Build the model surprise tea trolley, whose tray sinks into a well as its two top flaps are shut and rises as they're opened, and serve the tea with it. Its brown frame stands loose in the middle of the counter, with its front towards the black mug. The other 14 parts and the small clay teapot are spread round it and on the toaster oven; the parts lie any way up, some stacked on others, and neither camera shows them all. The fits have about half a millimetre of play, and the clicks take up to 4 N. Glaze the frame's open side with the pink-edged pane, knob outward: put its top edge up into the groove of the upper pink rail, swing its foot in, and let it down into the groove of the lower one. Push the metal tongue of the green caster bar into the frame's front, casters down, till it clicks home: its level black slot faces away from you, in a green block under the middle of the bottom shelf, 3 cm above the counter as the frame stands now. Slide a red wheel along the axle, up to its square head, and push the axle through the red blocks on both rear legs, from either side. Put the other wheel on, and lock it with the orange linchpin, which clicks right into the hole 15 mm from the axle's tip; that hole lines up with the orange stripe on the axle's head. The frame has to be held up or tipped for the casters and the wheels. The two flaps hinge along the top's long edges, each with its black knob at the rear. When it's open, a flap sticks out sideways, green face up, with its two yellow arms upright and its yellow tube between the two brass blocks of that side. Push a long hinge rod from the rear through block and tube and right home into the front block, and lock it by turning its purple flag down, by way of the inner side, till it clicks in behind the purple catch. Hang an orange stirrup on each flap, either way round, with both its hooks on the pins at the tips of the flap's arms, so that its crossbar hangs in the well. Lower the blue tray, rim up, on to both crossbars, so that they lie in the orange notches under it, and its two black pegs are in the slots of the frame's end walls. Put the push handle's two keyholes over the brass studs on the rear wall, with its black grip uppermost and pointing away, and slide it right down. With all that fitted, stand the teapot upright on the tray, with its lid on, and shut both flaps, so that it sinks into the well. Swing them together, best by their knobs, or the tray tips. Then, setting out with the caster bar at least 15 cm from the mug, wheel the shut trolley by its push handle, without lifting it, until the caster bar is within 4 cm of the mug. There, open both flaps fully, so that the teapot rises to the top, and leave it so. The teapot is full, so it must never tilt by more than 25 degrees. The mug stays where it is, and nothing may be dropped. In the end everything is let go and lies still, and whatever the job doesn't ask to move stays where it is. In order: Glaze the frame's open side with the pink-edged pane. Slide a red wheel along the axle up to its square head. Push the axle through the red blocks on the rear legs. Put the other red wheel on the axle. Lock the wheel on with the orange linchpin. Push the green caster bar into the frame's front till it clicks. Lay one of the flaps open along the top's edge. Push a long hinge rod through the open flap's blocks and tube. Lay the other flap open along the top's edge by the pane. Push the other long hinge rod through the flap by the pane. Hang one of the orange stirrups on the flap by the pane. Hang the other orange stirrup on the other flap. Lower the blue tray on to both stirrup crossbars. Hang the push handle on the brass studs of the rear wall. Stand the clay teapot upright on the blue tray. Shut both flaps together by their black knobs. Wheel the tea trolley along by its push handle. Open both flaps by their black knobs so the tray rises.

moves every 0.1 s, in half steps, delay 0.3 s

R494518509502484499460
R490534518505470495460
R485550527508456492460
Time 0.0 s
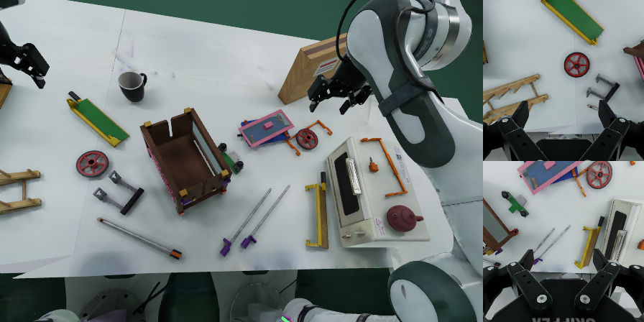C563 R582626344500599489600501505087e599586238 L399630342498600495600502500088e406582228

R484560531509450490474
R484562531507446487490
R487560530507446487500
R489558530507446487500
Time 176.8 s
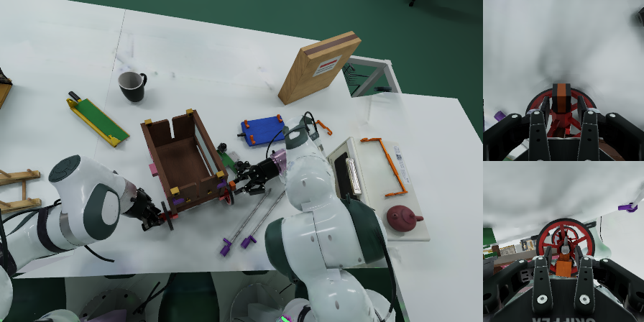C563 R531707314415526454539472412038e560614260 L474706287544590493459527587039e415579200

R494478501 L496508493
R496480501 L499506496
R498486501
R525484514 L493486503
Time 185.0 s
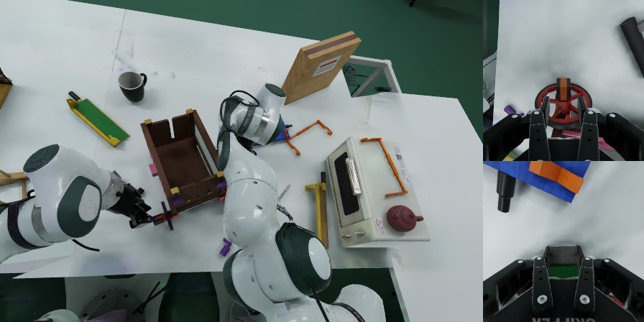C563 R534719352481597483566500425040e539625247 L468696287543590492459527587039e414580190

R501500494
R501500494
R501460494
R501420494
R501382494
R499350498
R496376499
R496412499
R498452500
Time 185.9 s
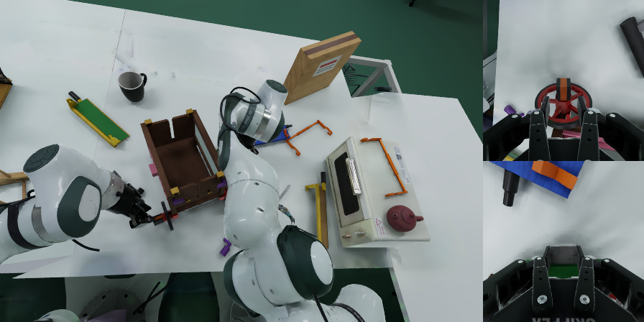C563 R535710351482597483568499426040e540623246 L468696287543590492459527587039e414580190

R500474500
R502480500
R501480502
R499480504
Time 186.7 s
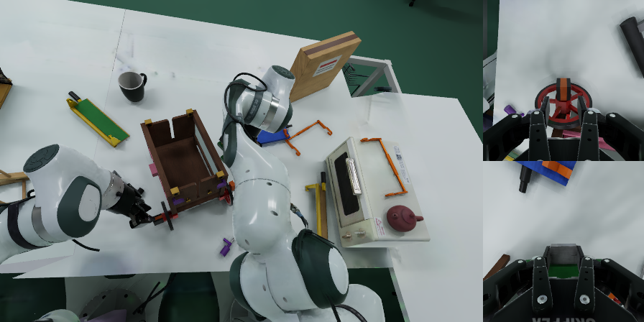C563 R534700351481597482567499425040e542618244 L468696287543590492459527587039e414580190

hold
hold
R498504500
R498504500
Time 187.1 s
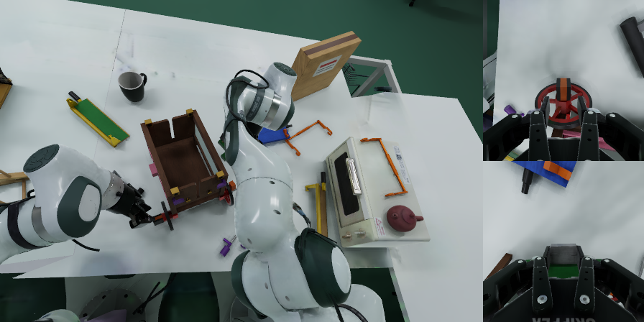C563 R535698352481596482566499425040e543618245 L468696287543590492459527587039e414580190

R498504500
R498504500
R498504500
R498504500
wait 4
R500460500505488512490 L502456500495496485510
R498418500509478523490 L502412500492492471510
R496378499513470534490 L503372503491488459509
R497352495515466543490 L501348506491486453500
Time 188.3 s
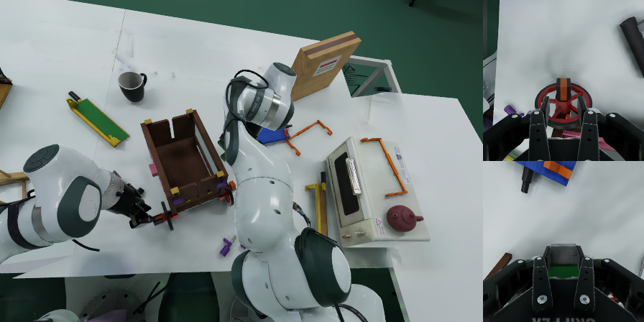C563 R534698351481596482567499425040e544617245 L468696287544590492459528587039e414580190

R494344492516464547490 L501340506491488451500
R492346490518464547490 L503342505489488450500
R488350489520464546490 L504346507487488450500
R486356490522466546490 L504352511485490449500
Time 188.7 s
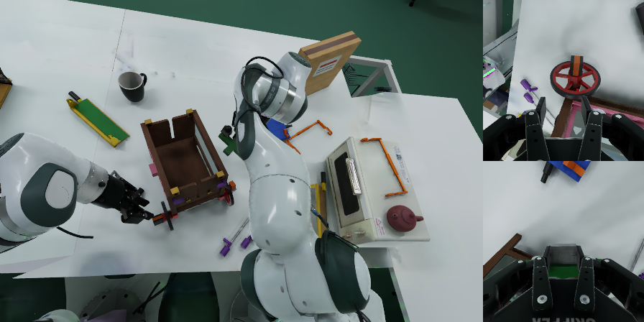C563 R534681352469594485576515437040e550610243 L469678287562578491461541582048e411581184

R482358490524466545490 L505354515485490451500
R480360489526468545490 L504356519483490451500
R478360489529468544490 L505356524481490452500
R475360486529470544490 L506356528479490452500
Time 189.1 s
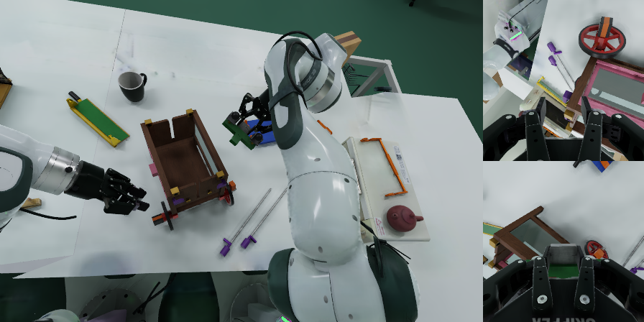C563 R533662351454588487580534450040e558601241 L470659288578561491468553579048e409582180

R471362483531470544490 L508358535478492454500
R468362480533472543490 L510362544476494453500
R466364478533474543490 L517370558474496453500
R463366475535474541490 L522378571475496451500
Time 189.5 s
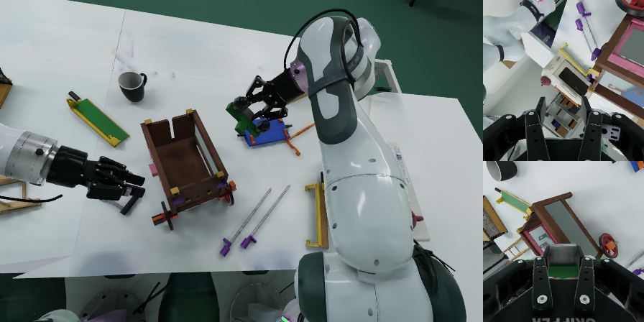C563 R530639350437577491576558470040e569593237 L472635291593536492481565573048e406582181

R460378476534478539490 L529414587476498455500
R460390478534482537490 L532446598477500460500
R462408485529486532490 L529472595479502466500
R459420482530488530490 L526512588479504466500
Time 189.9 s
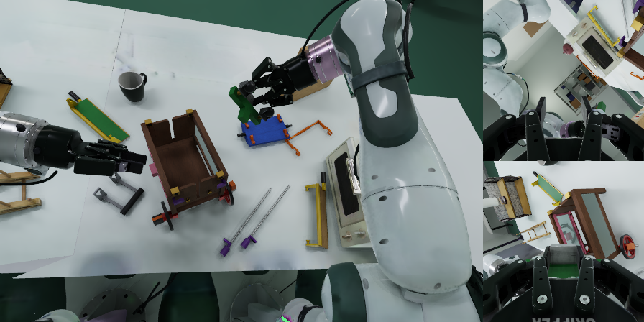C563 R526619347425566493566574490040e577588233 L475617298599512494495574568048e405581187

R455426481530488530490 L520542581482504465500
R454430479528490529490 L516560572486504466500
R443438472528490531490 L507550555490502475500
R436444468529492532490 L503528540493502486500
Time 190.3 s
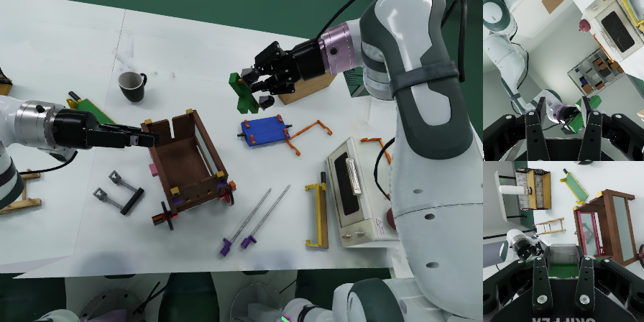C563 R522605343418557496556582506040e583585228 L480615308600494494508579561048e405579200

R437456471530494528490 L498506526497502493500
R429482469533498524490 L496492516
R424502465538500523490 L495490511
R428516466537502519490 L494494509
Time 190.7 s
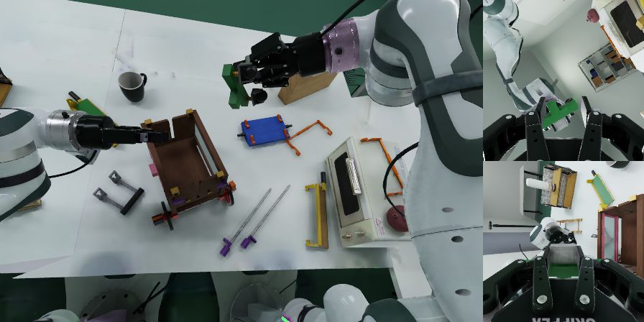C563 R515595338411545496544588517040e584584223 L482623314599485494516581557048e406579211

R435542470539504519490 L496498509
R446556475539506519490 L498502508
R458562478537508519490 L501504506
R476548488527510515490e466512445 L501502502
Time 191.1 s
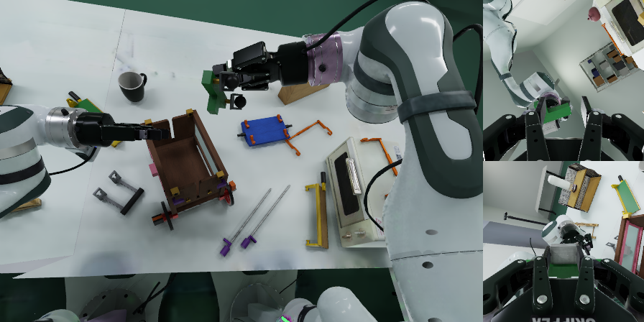C563 R503594332406534496531590531040e577584216 L481621314599484493517580558048e406579212

R489542493526510512490e478508454
R496534499524508512490
R500530500522508513490
R501528502520508513490
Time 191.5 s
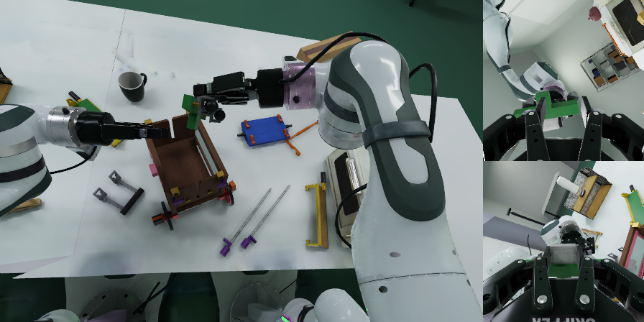C563 R496602327404527499524587543040e571586209 L481622315598484493517580557048e406579214

R501524502518508510490
R501520502517508508490
R501516502515508508490
R500514502515508508490
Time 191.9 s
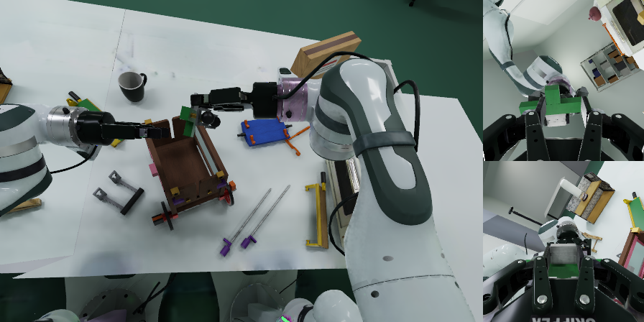C563 R495608326402521501519585549040e571586207 L481622315598484493517580557048e406579214

R499516504515508508490
R499514504513508505490
R501508504511508505490
R501502506510508502490
